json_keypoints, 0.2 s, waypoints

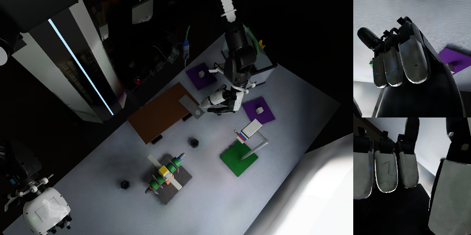R 326 -344 129, 0 10 -99, -100 4 1, 45, tips 39 102 69, 40 33 75, 23 74 8, 39 72 -5, 53 72 -17. L 358 260 79, -3 -91 -42, 43 37 -83, 31, tips 30 -101 72, 31 -44 75, 19 -74 9, 32 -73 -5, 47 -73 -20. Camera 541 -50 857, -27 23 -93, 65 76 0
{"right": {"points": [326.0, -356.1, 248.0, 358.1, -345.4, 128.4, 293.4, -342.6, 128.8], "thumb": [38.9, 102.4, 68.8], "index": [39.7, 33.3, 74.9], "middle": [23.4, 73.8, 8.2], "ring": [38.6, 71.8, -4.9], "little": [52.8, 72.4, -16.7]}, "left": {"points": [361.6, 369.3, 128.9, 369.1, 269.6, 57.7, 347.3, 250.9, 100.0], "thumb": [30.2, -100.6, 71.8], "index": [30.9, -43.8, 74.6], "middle": [19.5, -73.8, 8.8], "ring": [32.0, -72.8, -4.8], "little": [47.3, -72.7, -19.9]}}

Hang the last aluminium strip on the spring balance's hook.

{"right": {"points": [326.0, -356.1, 247.9, 360.8, -345.2, 128.3, 290.6, -342.3, 128.7], "thumb": [38.9, 101.8, 68.7], "index": [39.8, 34.2, 74.7]}, "left": {"points": [343.1, 351.8, 129.1, 356.5, 251.4, 60.5, 337.9, 233.1, 100.0], "thumb": [30.1, -100.9, 71.8], "index": [30.9, -43.5, 74.7]}}
